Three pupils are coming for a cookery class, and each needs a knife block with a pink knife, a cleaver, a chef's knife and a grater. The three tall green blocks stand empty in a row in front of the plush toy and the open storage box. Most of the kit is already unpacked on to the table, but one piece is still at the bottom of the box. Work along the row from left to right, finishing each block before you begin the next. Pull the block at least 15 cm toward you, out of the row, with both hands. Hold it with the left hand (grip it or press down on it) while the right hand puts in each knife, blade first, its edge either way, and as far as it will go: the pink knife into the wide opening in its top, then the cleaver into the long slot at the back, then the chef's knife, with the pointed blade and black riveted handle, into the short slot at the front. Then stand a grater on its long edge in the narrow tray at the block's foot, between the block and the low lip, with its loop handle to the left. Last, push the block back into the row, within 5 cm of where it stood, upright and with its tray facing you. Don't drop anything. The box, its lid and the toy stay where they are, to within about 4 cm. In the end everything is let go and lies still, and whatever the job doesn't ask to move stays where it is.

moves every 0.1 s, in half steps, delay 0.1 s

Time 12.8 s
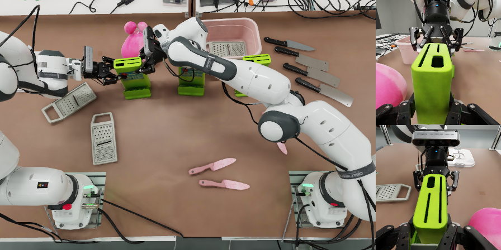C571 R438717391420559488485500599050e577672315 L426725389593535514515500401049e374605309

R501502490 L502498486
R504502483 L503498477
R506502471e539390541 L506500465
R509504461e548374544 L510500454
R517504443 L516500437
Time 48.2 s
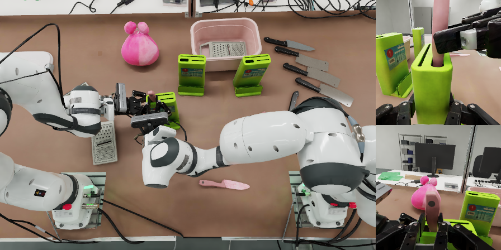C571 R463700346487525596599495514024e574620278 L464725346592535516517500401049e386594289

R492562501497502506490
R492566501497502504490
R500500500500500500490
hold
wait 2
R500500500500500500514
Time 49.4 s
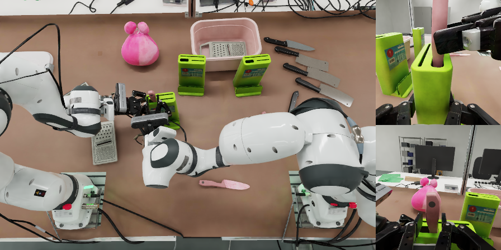C571 R463700346487523596599495514035e573621278 L464725346592535516517500401049e386594289

R500506498
R500506500
R502506500
R502506500
R500506500
R500504500
R500504500
R501502492
R502500486
R506494467
R508488451
R523482443493498495500
R539474439489498491500
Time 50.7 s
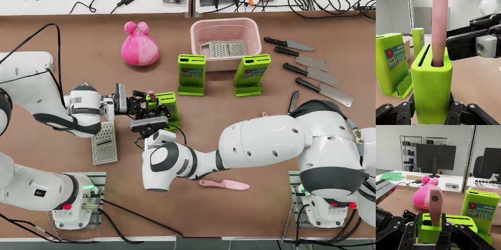C571 R463701339487526596599494516035e575618276 L464725346592535516517500401049e386594289

R565468458482496482500
R584466475475492475500
R597470502470490471500
R606472523468488472500
R598478528473490477500
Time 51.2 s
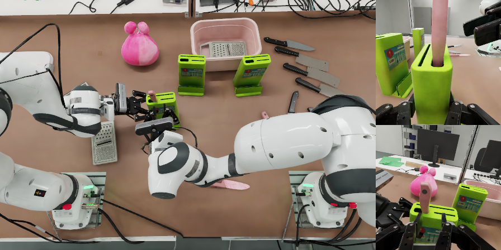C571 R474698336488541590597483520035e584608275 L464725346592535516517500401049e386594289

R597482532475490479500
R595484533477492479500
R593486533477492477500
R592484539477492479510
R590482543479490480510
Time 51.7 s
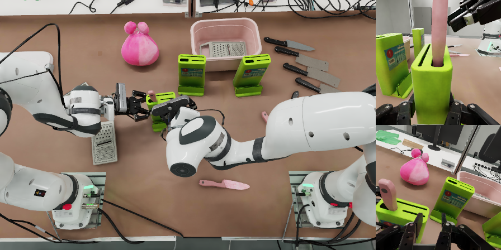C571 R492696345492558581592473528039e599597277 L464725346592535516517500401049e386594289

R588480545480490482510
R568482532486494486500
R567482534486494488500
R567484538486494488500
R574486547484492486500
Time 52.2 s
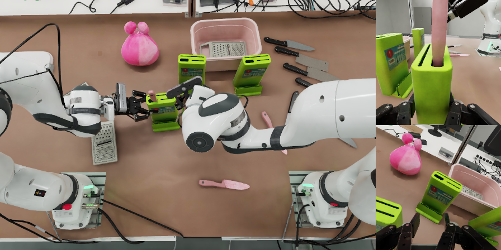C571 R505694354495568573588469535045e609592277 L464725346592535516517500401049e386594289

R561486539488494487500
R564484542489494489500
R566486542488494487500
R573486549486492486500
R558486541491494489500
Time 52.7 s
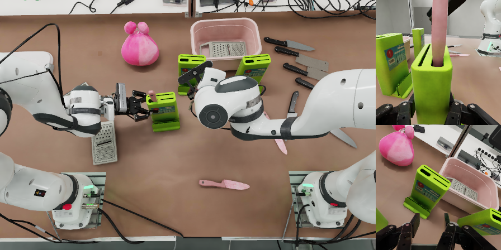C571 R516693362499574567585465539045e614590277 L464725346592535516517500401049e386594289

R560486543491494491500
R562488545489494489500
R571488550486492488500
R556488541491494491500
R558488543491494491500
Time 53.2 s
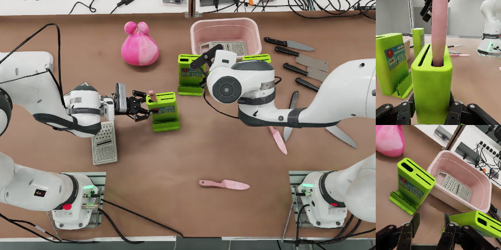C571 R528692373502579561582463545045e618589277 L464725346592535516517500401049e386594289

R562490543491494491500
R569492550489492489500
R556492541491492491500
R558492543491492491500
R562494545489492491500
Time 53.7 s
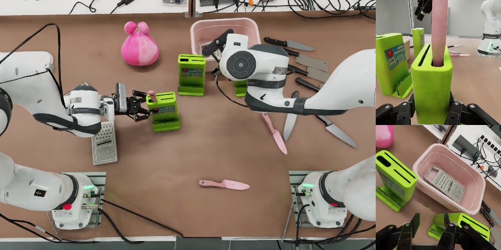C571 R539692382505583555578462550045e621589279 L464725346592535516517500401049e386594289

R569496550489492491500
R556494541491494493500
R556496543491492493500
R558498545489492491500
R565500552489490491500
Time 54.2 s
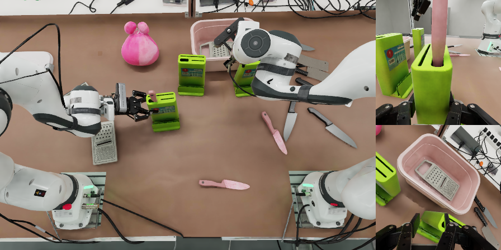C571 R551693390507587549575463555045e623589280 L464725346592535516517500401049e386594289

R550498546491492493500
R551500550491492493500
R551504552489492493500
R558508559487490492500
R543508553491492493500
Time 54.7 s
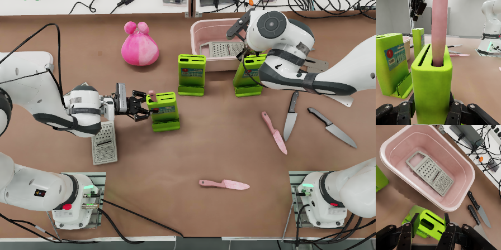C571 R563693397508589544571464560045e625589282 L464725346592535516517500401049e386594289

R545514557491492493500
R546522559489490493500
R555526566485490492500
R542522559489492493500
R546524561487492494500
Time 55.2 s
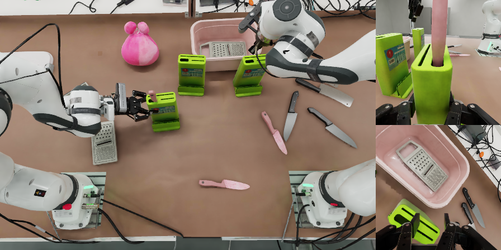C571 R575695405510592538568466565045e625590285 L464725346592535516517500401049e386594289

R548528559487490492500
R558532561485488492500
R547528553487492492500
R551532552485492492500
R553534552483490492500
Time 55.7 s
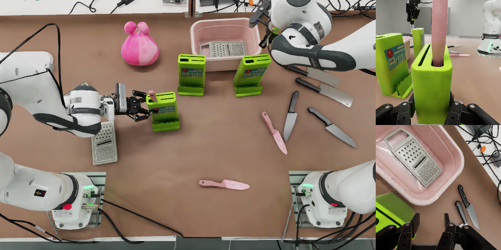C571 R587700413511594532563469571045e625592292 L464725346592535516517500401049e386594289

R559538555483488492500
R546532549485490494500
R550538548485490494500
R552542548483488492500
R561548551481488492500
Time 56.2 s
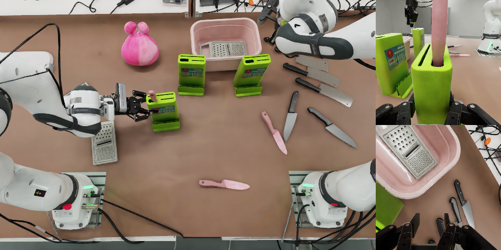C571 R597705419512596526558472576045e626595299 L464725346592535516517500401049e386594289

R546538545483490494500
R548544546483490494500
R550548546481488494500
R556556547479486495500
R545546541483488496500
